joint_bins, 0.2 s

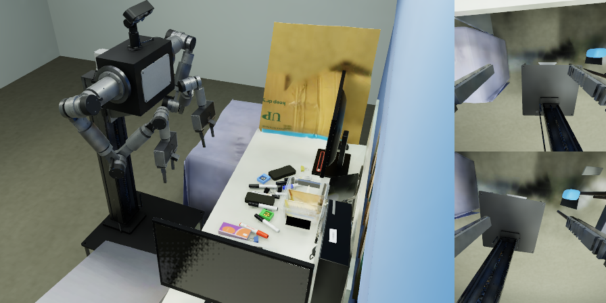R joints 109 -108 -115 -111 -10 134 13, 272 -128 138, 1 1 -100, 17 -99 -1, 92. L joints -80 -113 156 -127 38 135 -37, 322 171 152, 15 1 -99, 0 -100 0, 92. Torso joints 666. Base. Camera 1111 -1401 1285, -33 76 -56, 92 40 0

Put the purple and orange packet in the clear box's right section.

128 128 128 128 128 128 128 255 128 128 128 128 128 128 128 255 128 136 127 127
